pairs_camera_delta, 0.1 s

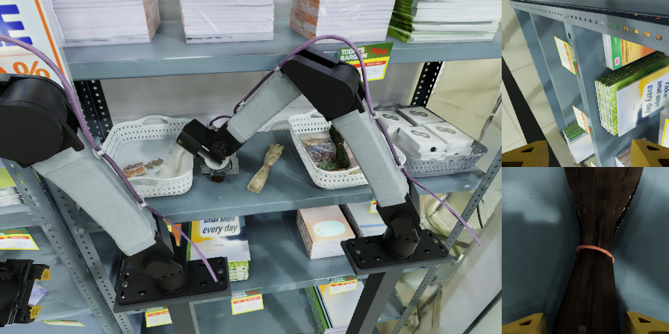R -89 -4 856, -6 9 99, 100 -4 7, 37. L -399 236 553, 3 40 91, 3 -92 40, 39. Camera 521, 0 -81 -59

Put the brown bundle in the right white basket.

R: position x=+6 y=+1 z=+1 rotation rx=+0.3 ry=+1.0 rz=-1.1 grip=-14 | L: position x=+0 y=+0 z=+0 grip=+1
